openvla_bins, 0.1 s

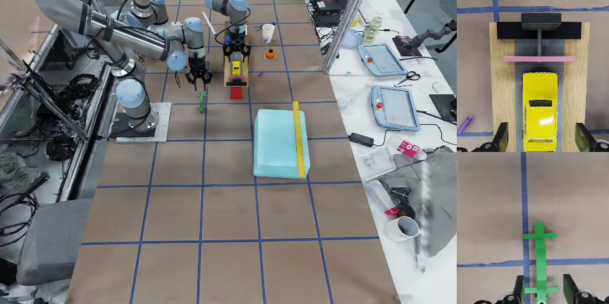R -144 -329 1215, 1 70 72, -100 2 0, 43. L 43 -483 1243, 0 49 87, -100 -1 1, 69. Camera 997, -1 -49 -87

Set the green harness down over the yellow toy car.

128 128 128 128 128 128 124 128 128 128 128 128 128 203
